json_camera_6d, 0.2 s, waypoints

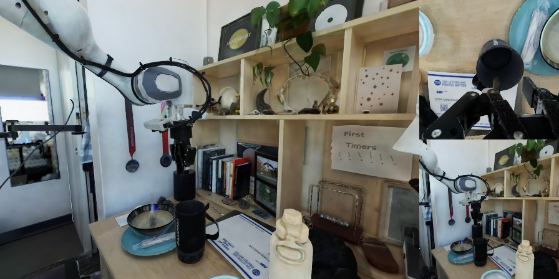R -87 108 616, 2 99 12, -59 -8 80, 35. Camera 484, -1 -99 -12
{"arm": {"position": [-0.087, 0.108, 0.616], "rotation": [-0.805, 0.088, -0.587, -0.593, -0.084, 0.801], "gripper": 0.035}}

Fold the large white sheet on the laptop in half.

{"arm": {"position": [-0.064, 0.115, 0.655], "rotation": [-0.820, 0.090, -0.566, -0.572, -0.096, 0.814], "gripper": 0.035}}
